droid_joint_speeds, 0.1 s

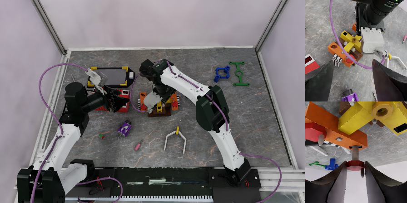R joints 42 133 121 -78 16 -95, 390 -56 100, 19 -19 -96, 68 74 -1, 27. L joints -4 59 33 10 48 -5, 289 157 216, 60 -78 -18, -73 -62 28, 59. Camera -172 6 956, 50 3 -86, 1 -100 -3

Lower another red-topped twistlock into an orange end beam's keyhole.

[0.02, -0.06, -0.14, 0.20, 0.00, -0.07, 0.70, 0.00, 0.00, 0.00, 0.00, 0.00, 0.00, 0.29]
